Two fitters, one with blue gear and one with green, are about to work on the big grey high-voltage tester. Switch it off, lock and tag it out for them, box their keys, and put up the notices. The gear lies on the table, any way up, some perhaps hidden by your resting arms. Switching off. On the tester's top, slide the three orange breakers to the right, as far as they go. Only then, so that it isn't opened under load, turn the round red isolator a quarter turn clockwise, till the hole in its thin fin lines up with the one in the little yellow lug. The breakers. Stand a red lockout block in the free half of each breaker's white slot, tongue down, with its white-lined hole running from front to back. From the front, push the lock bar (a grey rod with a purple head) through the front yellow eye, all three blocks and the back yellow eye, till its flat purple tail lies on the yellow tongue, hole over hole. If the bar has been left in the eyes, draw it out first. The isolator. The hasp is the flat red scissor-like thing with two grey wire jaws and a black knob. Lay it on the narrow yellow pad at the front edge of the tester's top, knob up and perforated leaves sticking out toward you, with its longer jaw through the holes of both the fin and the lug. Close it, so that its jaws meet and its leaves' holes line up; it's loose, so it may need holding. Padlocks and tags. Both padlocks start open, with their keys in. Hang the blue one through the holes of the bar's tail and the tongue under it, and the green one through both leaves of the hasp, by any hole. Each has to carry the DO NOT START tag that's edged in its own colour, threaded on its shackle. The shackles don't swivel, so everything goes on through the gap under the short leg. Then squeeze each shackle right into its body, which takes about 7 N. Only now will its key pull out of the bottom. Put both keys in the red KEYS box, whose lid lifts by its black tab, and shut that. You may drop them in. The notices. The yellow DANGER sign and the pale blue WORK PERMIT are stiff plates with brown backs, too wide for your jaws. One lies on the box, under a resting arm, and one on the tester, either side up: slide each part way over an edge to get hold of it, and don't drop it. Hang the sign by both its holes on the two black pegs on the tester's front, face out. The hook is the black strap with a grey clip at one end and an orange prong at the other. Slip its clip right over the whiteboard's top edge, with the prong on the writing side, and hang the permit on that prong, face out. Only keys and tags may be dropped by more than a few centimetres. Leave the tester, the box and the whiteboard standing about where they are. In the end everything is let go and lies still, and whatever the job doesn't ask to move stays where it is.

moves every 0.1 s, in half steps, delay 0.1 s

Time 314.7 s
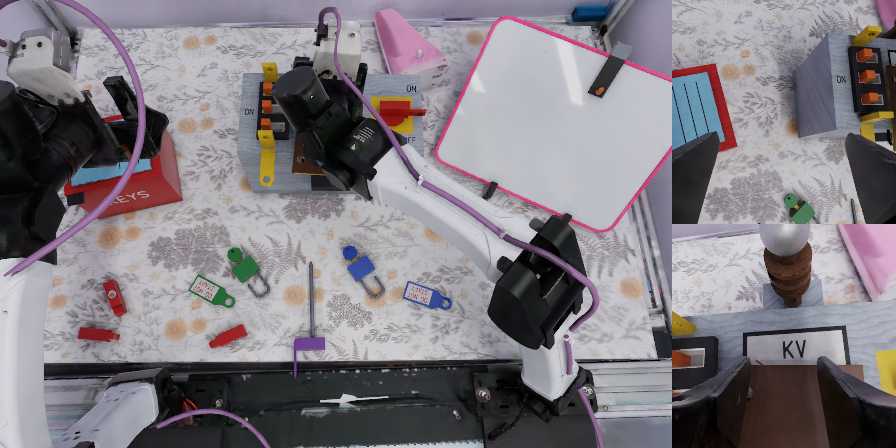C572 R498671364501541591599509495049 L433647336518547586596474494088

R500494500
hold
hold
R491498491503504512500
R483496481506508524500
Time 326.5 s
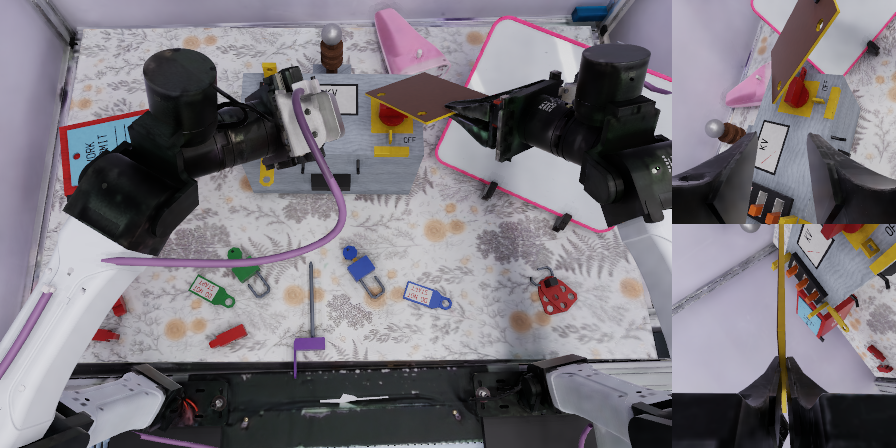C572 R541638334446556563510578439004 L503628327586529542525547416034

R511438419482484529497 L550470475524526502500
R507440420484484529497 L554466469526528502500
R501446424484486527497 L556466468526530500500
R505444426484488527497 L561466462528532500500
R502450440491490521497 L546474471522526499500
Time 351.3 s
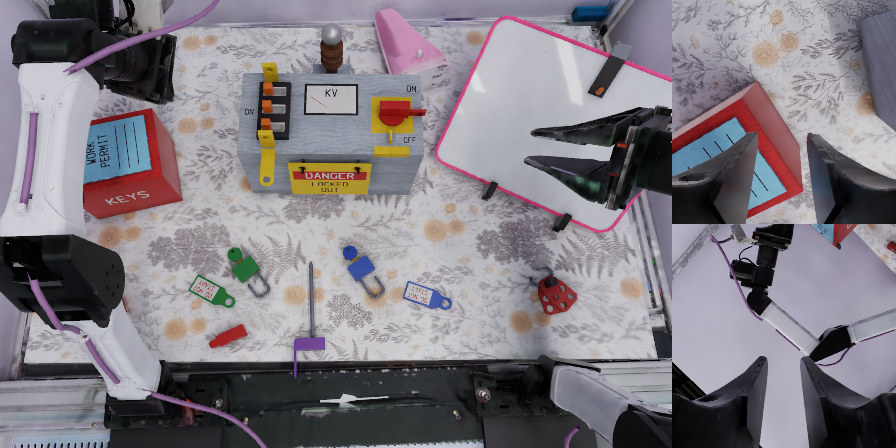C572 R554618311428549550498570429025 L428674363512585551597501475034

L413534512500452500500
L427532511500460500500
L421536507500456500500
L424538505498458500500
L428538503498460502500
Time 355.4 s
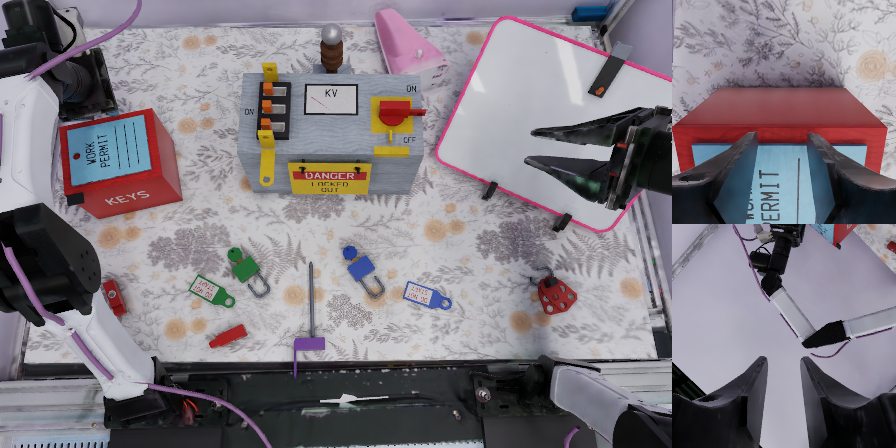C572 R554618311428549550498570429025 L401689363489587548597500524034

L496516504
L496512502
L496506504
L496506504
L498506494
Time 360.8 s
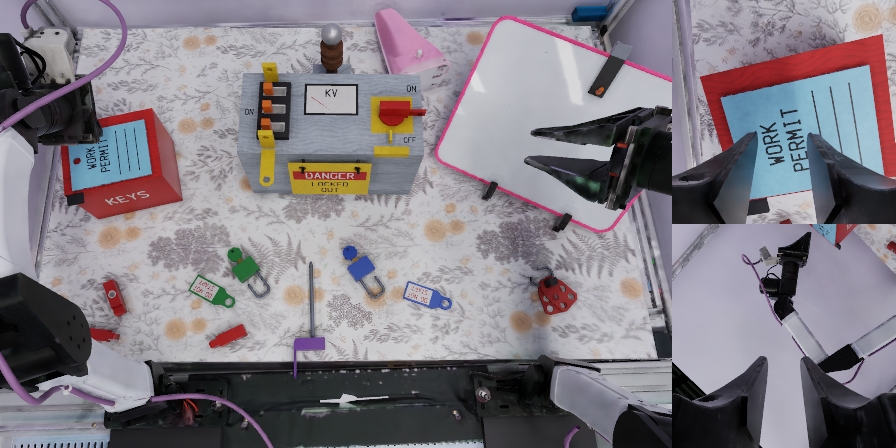C572 R554618311428549550498570429025 L400679350496580559600504502034

L489488483523536521500
L489486477528542526500
L493478484532546530500
L495472492534548532500
L496474496536548534500
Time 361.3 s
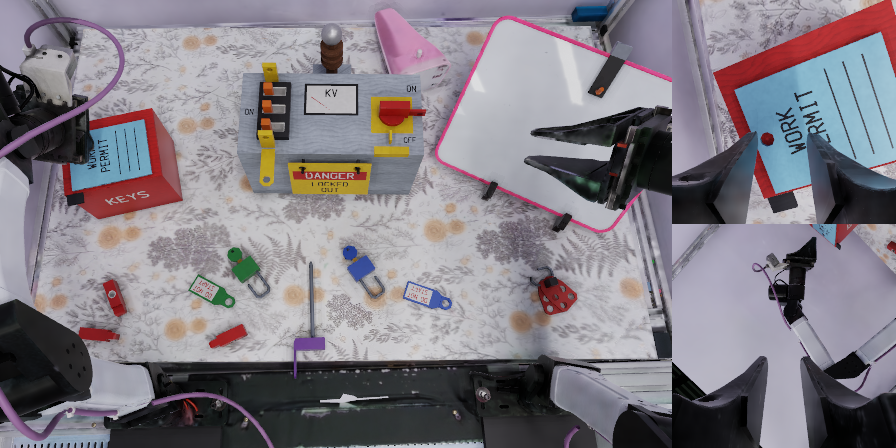C572 R554618311428549550498570429025 L397679345499575567598514486034

L498476494534548534500
L501472492536546536500
L503466492536546538500
L505466492537544540500
L507468490537542540500
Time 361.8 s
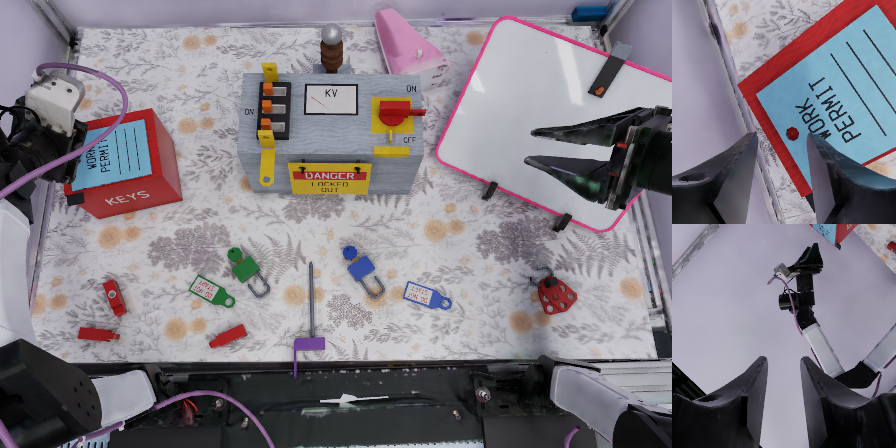C572 R554618311428549550498570429025 L395676342504561579586538466034

L509476489535540542500
L511480485533540544500
L515482483533540544500
L515484481533538546500
L517484479533538546500
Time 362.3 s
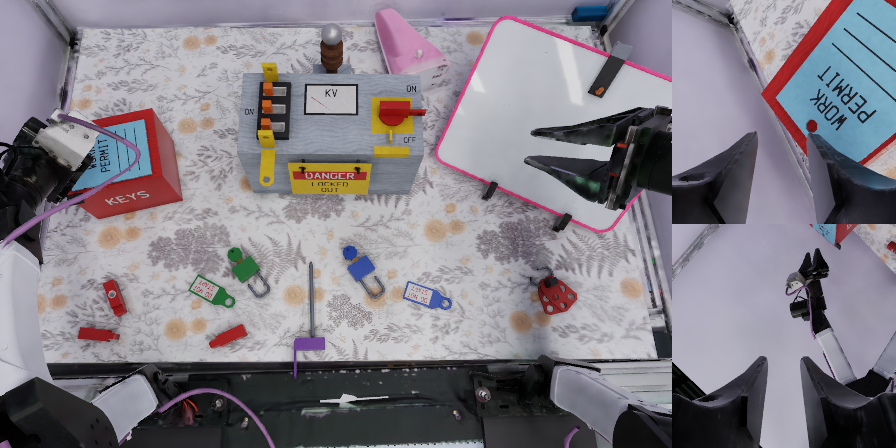C572 R554618311428549550498570429025 L395674338508550586569560459034

L519484479533536548500
L521480479533534548500
L523480479533534548500
L525478478533532548500
L527478478533530548500
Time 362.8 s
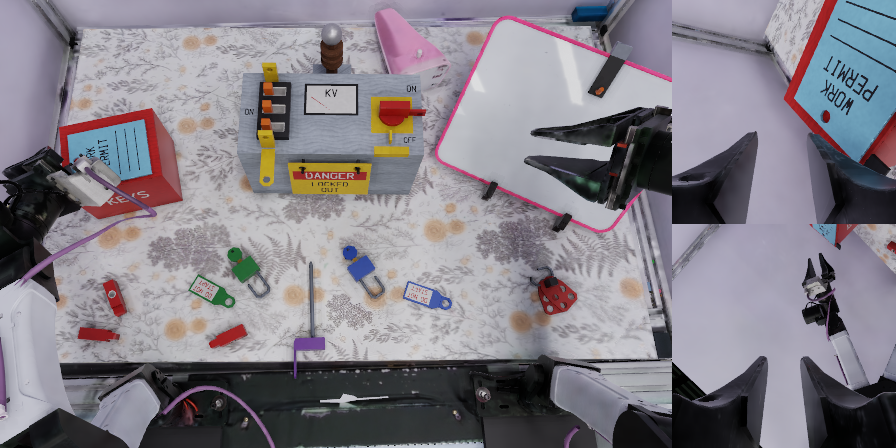C572 R554618311428549550498570429025 L397672333512538592544581461034

L532486474533530550500
L534494470531530550500
L538522462527530550500
L543546457521528547500
L538546464516524537500
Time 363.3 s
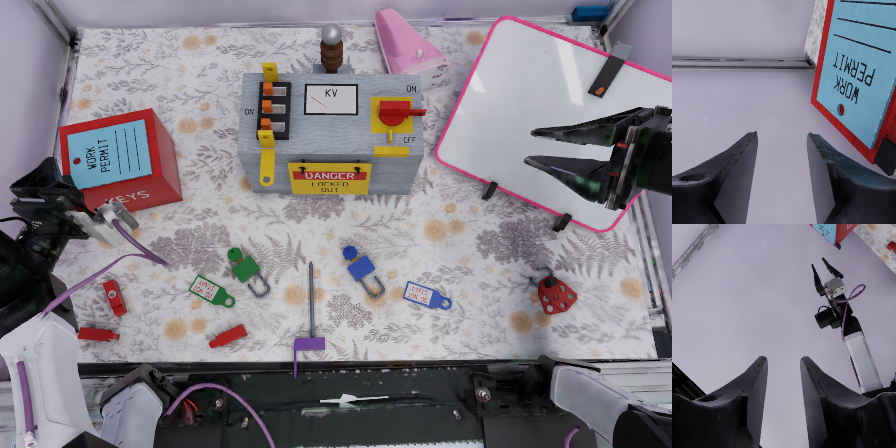C572 R554618311428549550498570429025 L401673326517527595512595471034

L538550468510522529500
L532546474509518523500
L532554474505516518500
L529546478501512512500
L525536482501512508500
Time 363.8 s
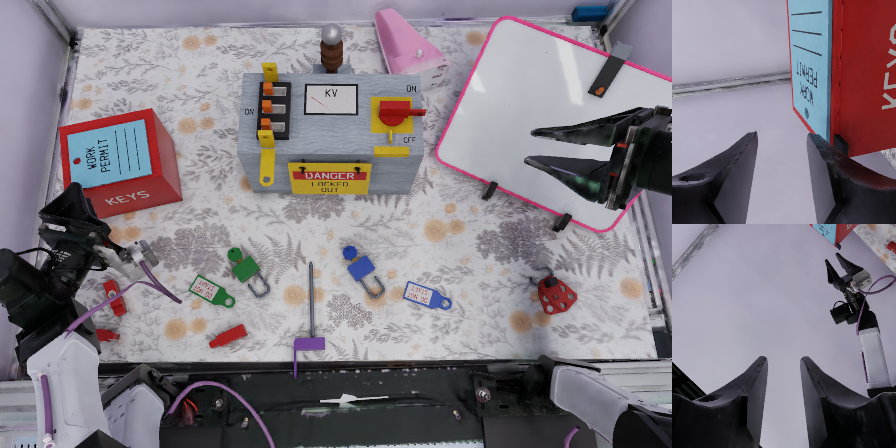C572 R554618311428549550498570429025 L405681322522527594499596473034

L523532483502510506500
L523538481500508504500
L523540481498508502500
L521534483500508502500
L521530483500508502500
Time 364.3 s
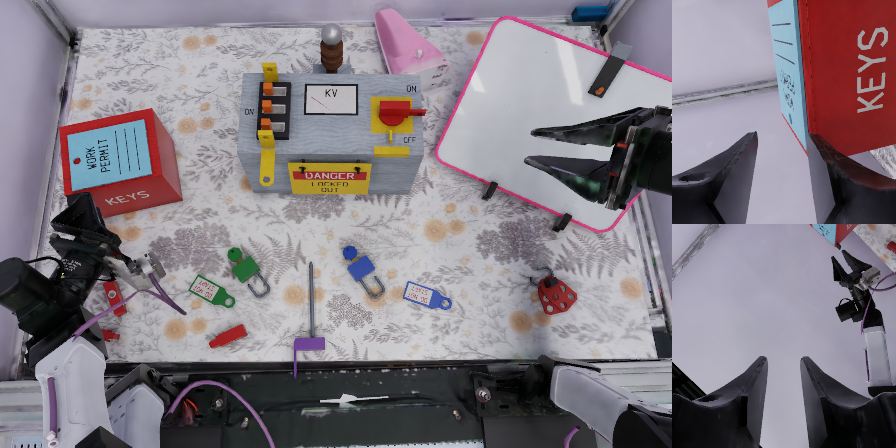C572 R554618311428549550498570429025 L407685319523528593494596473034

L521532483500506500500
L523532483498506500500
L521530485498506500500
L519522489
L517522489
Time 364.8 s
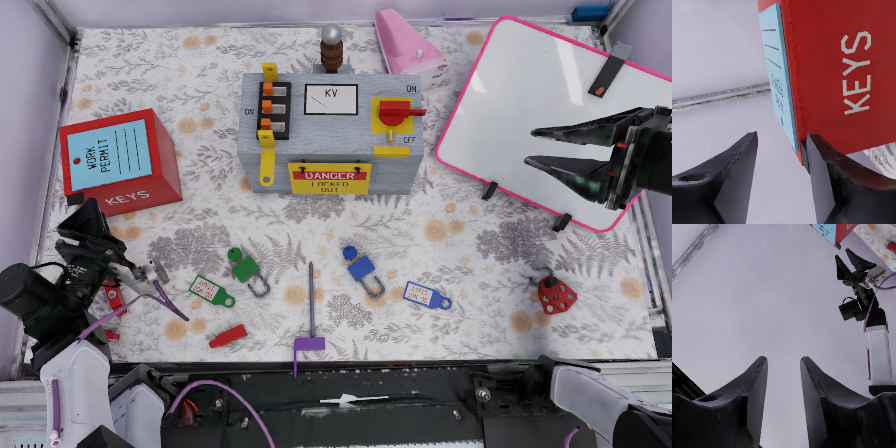C572 R554618311428549550498570429025 L408687318524528593492596473034

L517522489
L517522489
L517522489498504496500
L517522489498504496500
L515518491
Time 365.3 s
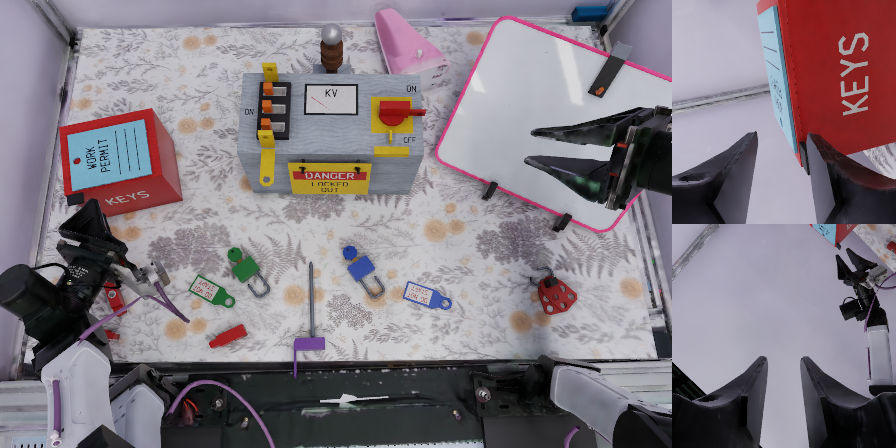C572 R554618311428549550498570429025 L409689317525529592493596472034

L508506497
hold
hold
hold
hold
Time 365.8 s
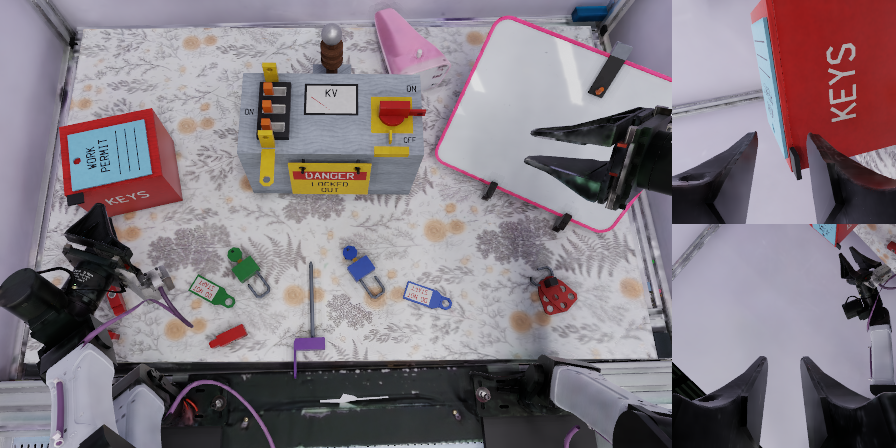C572 R554618311428549550498570429025 L410690317526528592493596473034

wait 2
L495492510496498494500
L489482517495496490500
L480462537491490477500
L468444554486484467500
L462436564481478459500
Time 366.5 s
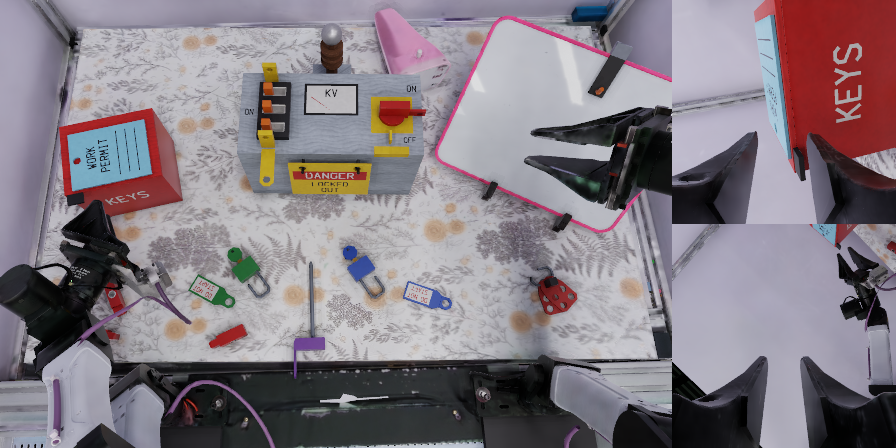C572 R554618311428549550498570429025 L409687319527528592496596472034

L458444561475472454500
L456462555471468450500
L459478549467466448500
L461490546465464448500
L463494544465462448500
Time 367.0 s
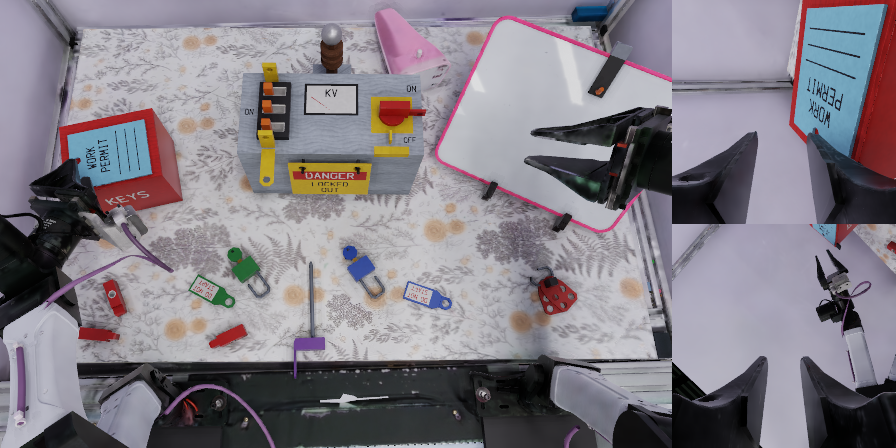C572 R554618311428549550498570429025 L404676331524531592521591464034

L467496542465462450500
L469498540465460450500
L471502538465460452500
L474504536465460454500
L478506535465458454500
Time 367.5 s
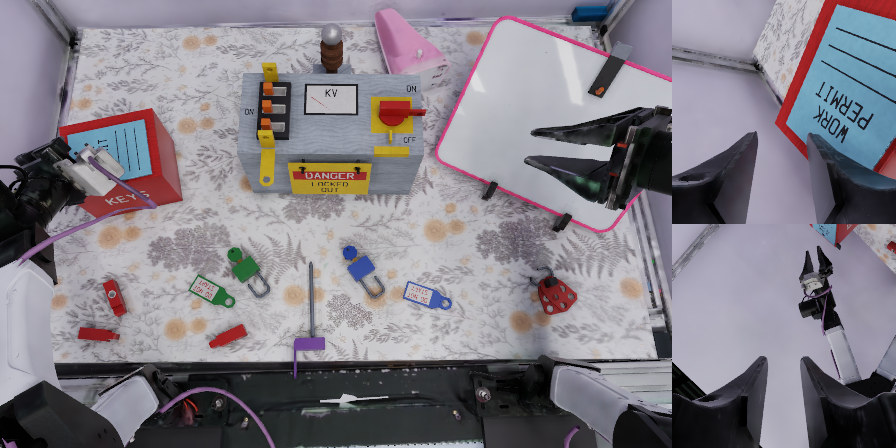C572 R554618311428549550498570429025 L399674340518543589553572455034

L480506533465458456500
L482508531467456458500
L484510531467454460500
L486512529467454460500
L488512527466452462500
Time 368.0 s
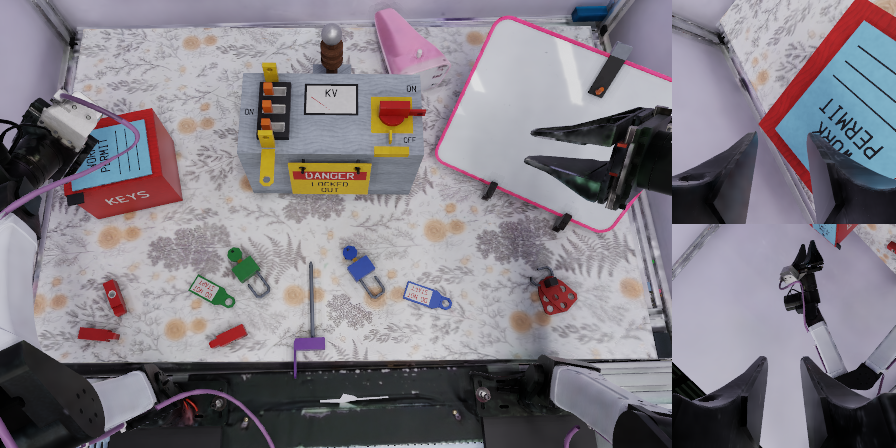C572 R554618311428549550498570429025 L397676348513555583576548457034

L488512527466452464500
L490512525466450466500
L494514526468450468500
L496516524468448468500
L501516520468446470500
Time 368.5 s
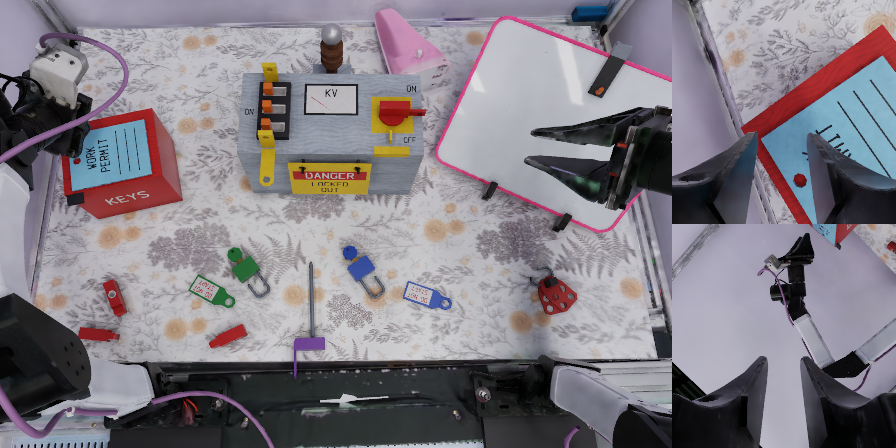C572 R554618311428549550498570429025 L397678354508565575591526468034

L501516520468444472500
L503516520469444476500
L503520518469444478500
L503520514471444480500
L501518510475448484500
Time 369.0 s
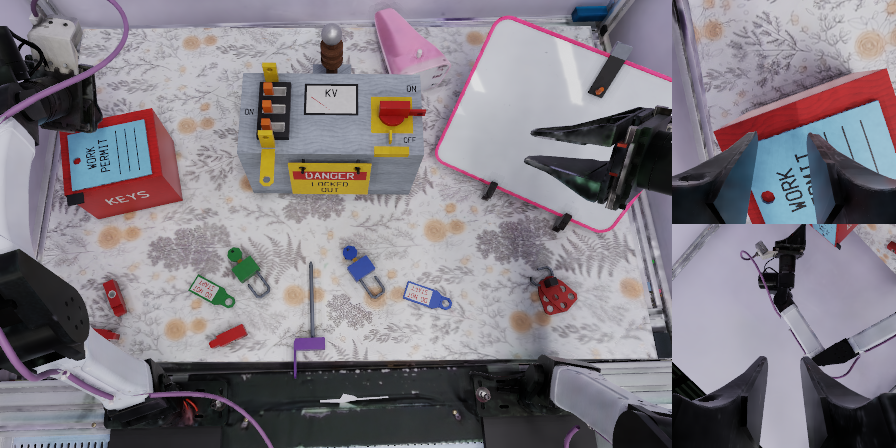C572 R554618311428549550498570429025 L399682360500577563600506493034

L500514506479456489500
L500510504480460493500
L500506506484464495500
L502506506484466497500
L502506504486470499500
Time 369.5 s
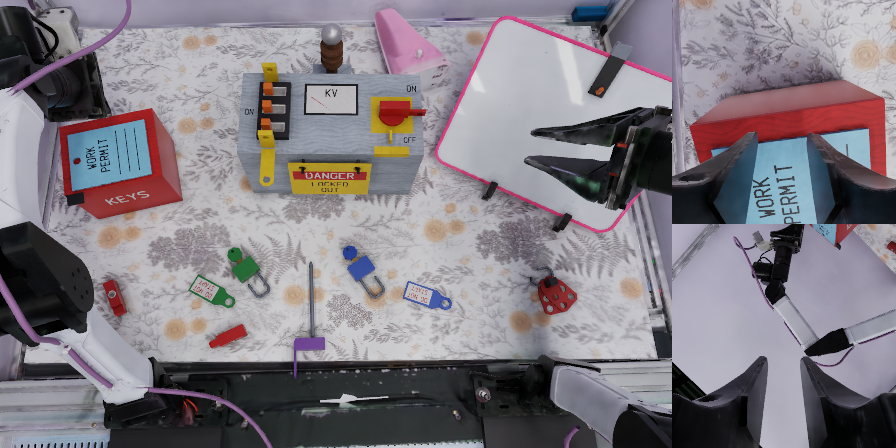C572 R554618311428549550498570429025 L400685361495583555599499511034

L500506504488472499500
L496502502492478501500
L494498500494484504500
L492494499496488506500
L492492503498492506500
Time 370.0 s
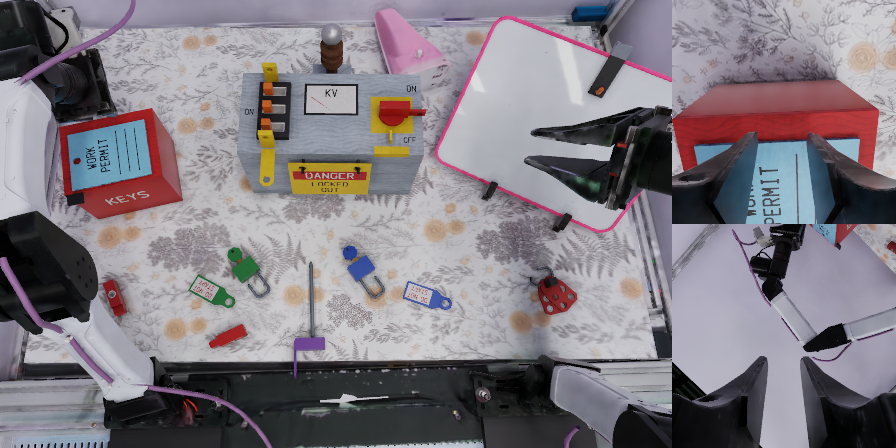C572 R554618311428549550498570429025 L401687361493586550598496521034

L494492504498492506500
L494492506500494506500
L494494504500494506500
L496498502
L496500500
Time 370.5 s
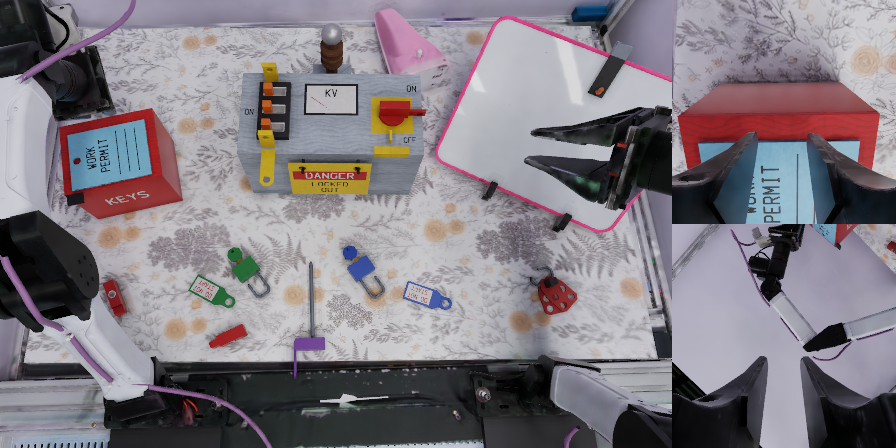C572 R554618311428549550498570429025 L401686362489586549597499523034

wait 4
L502510500
L502520498498502498500
L502528498
L502536498
L500538496
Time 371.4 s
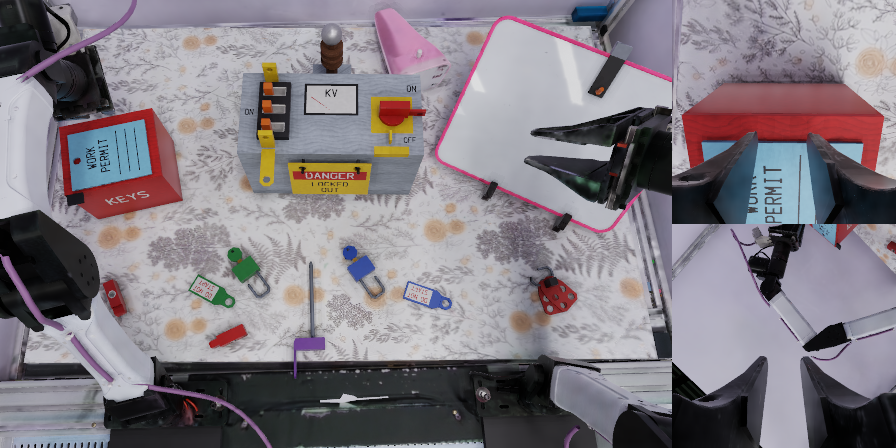C572 R554618311428549550498570429025 L400687362488587548597500524034

L500532498
L500524500
L498522502
L500520500
L500516498
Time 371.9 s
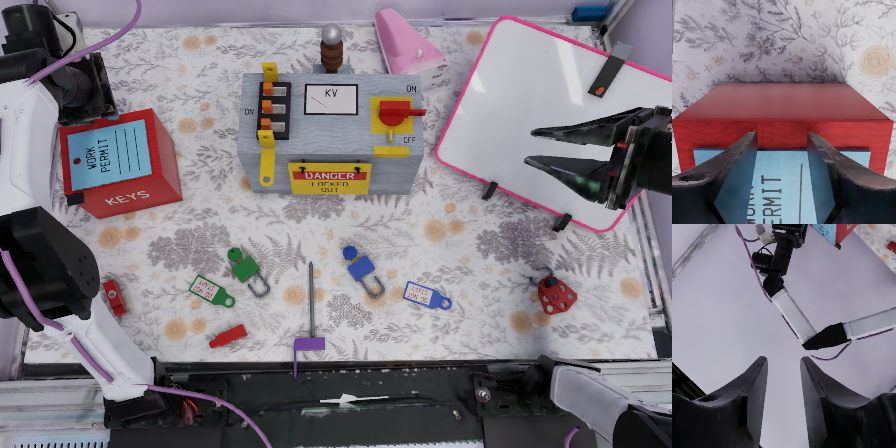C572 R554618311428549550498570429025 L400690362488587548597500524034

L500514498
L500514498
L503512488
L505514478
L508510468
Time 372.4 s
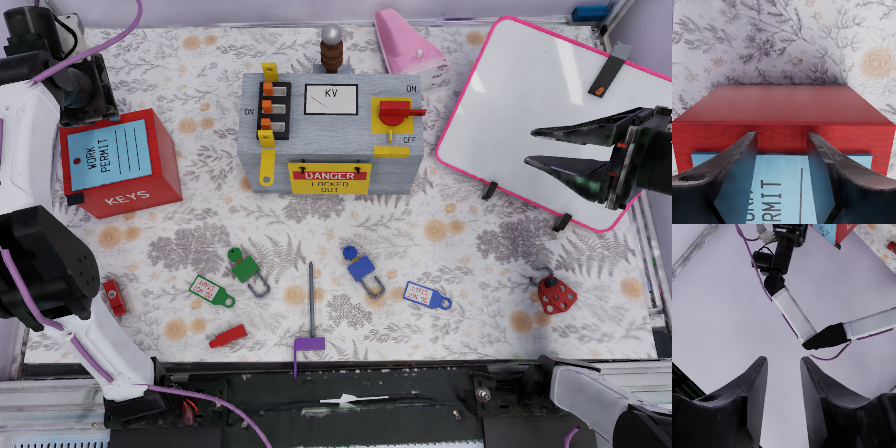C572 R554618311428549550498570429025 L400692362488587548597500524034

L508502462
L511504453
L513504447494502498500
L514504445494502498500
L514504443492502497500
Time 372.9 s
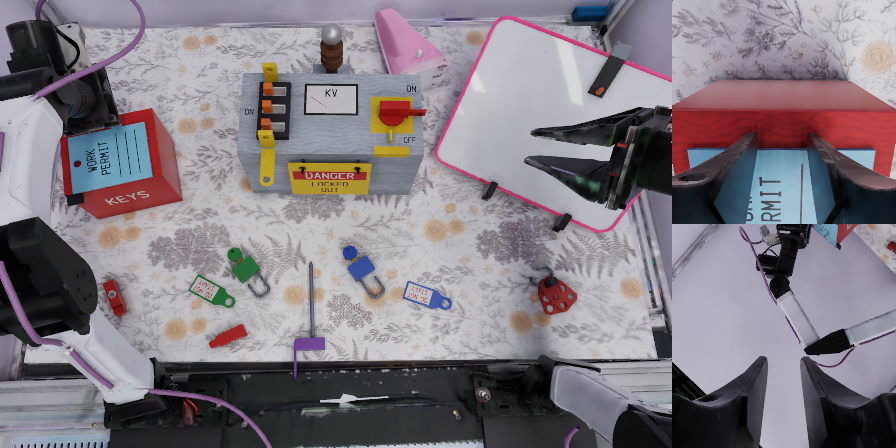C572 R554618311428549550498570429025 L401692359488585551597500524034

L511504447492502497500
L511504451492502497500
L511504455492502497500
L509504456492502497500
L509504460492502497500
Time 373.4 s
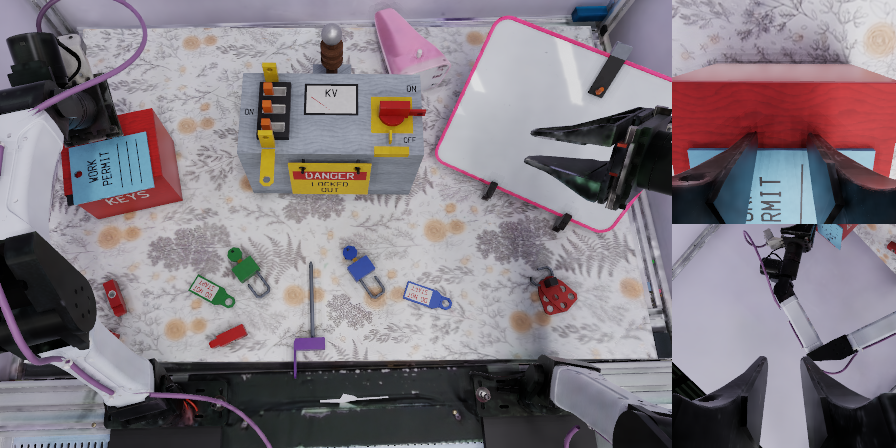C572 R554618311428549550498570429025 L402692354488585551597500524034

L508504466492502497500
L506504468492502497500
L506504470492502497500
L506492472492502497500
L506480474494502498500
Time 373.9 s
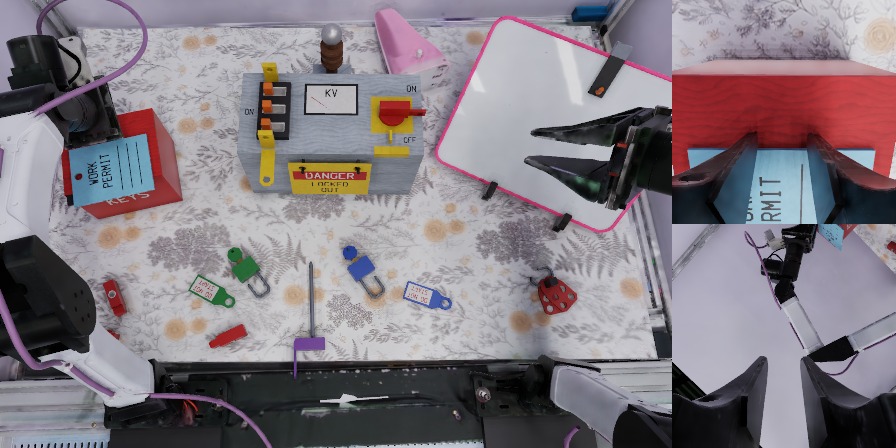C572 R554618311428549550498570429025 L403692353488585550597500524034

L503468478494502498500
L501454486496504498500
L495440490504514502500
L488432495512524507500
L486436493519538511500
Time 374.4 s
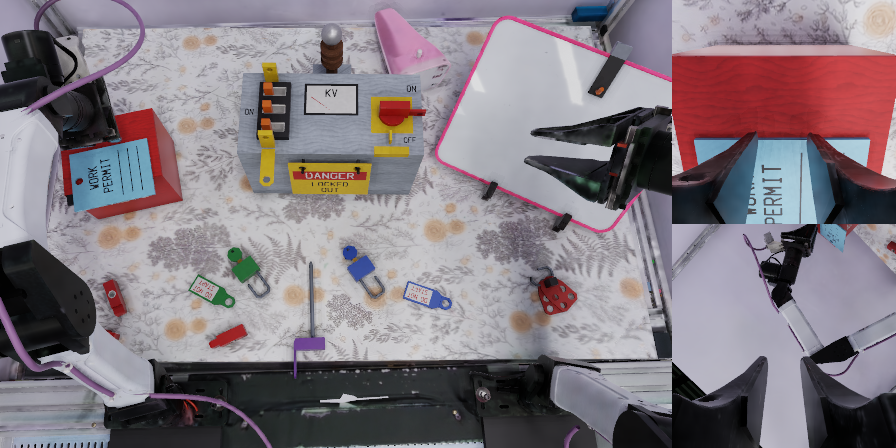C572 R554618311428549550498570429025 L403689351489587547597500523034

L481430491527544514500
L484440495525536512500
L492458501519528509500
L497474512514518505500
L501486512510514503500
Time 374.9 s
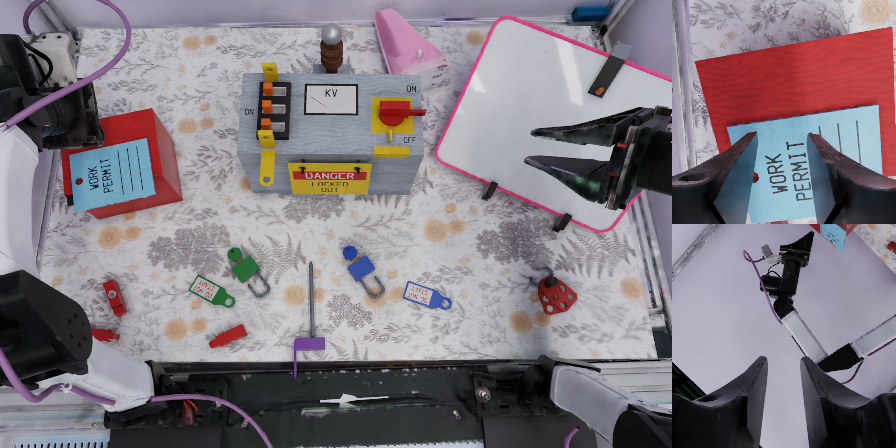C572 R554618311428549550498570429025 L401681348493583555600504506034

L499488510510510501500
L499488510510508501500
L497488508508506501500
L498486506506502500500
L498486502
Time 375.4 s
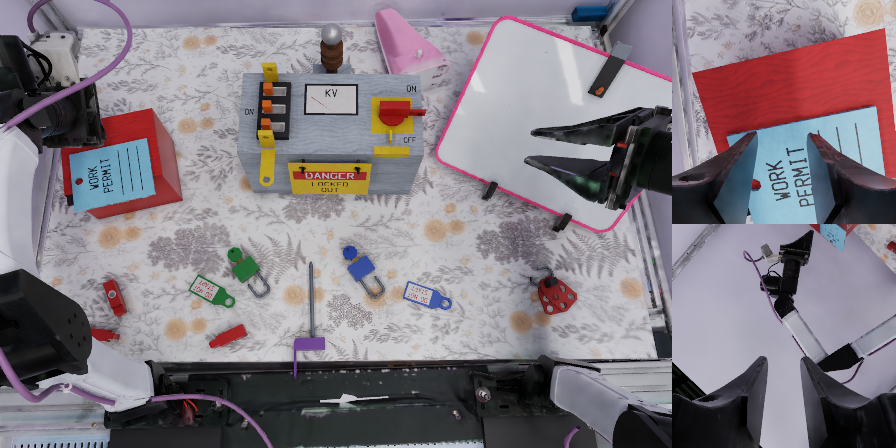C572 R554618311428549550498570429025 L401681349496582558600504502034

L500488502
L500490500
L498494500
hold
L494494496508512506500
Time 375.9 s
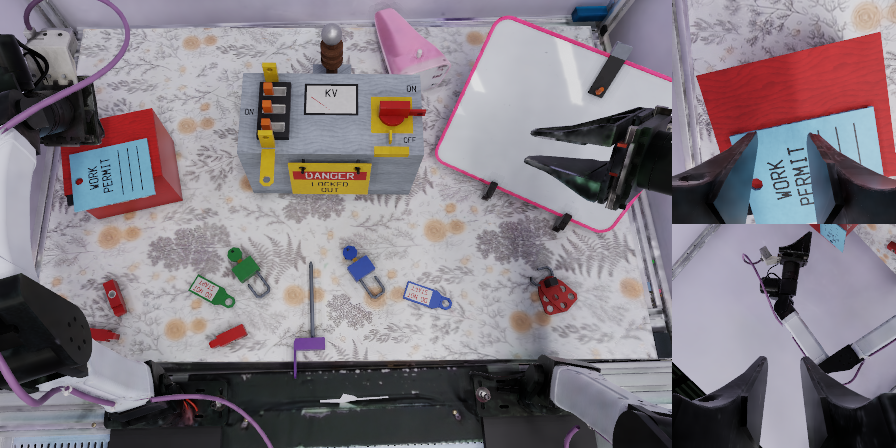C572 R554618311428549550498570429025 L401680349496581559600504502034

L489490491515524513500
L487490485521536519500
L487490483525542524500
L489492489526546528500
L493496492526546530500
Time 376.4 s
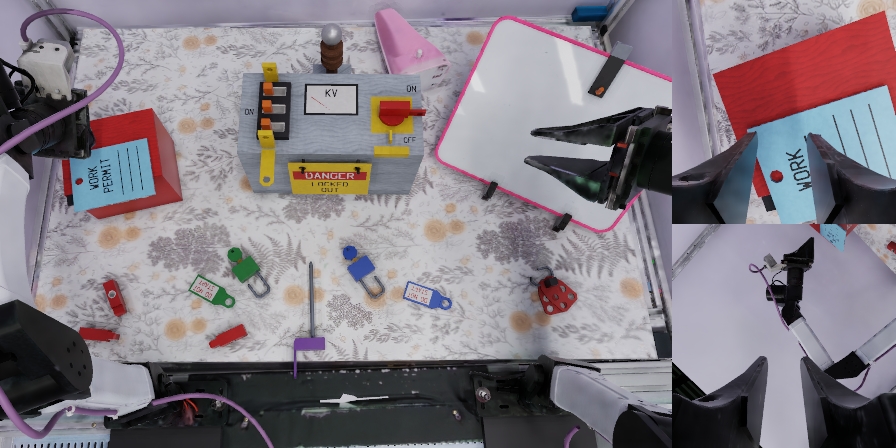C572 R554618311428549550498570429025 L398678345499574568598514487034

L494494496526546532500
L496488496528546534500
L496482498530544534500
L498480496530542536500
L500480496530540536500
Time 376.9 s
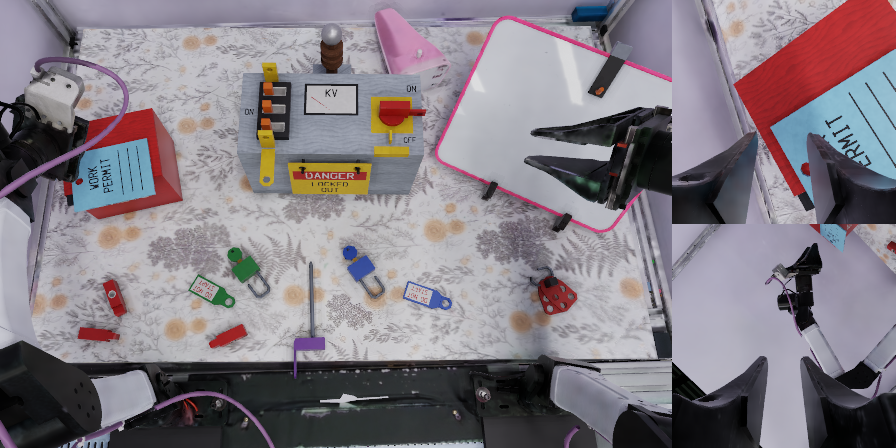C572 R554618311428549550498570429025 L396675342503562578588535468034

L502484494530540538500
L505490492528538540500
L505494490528538540500
L509496489527538542500
L509498487527536542500
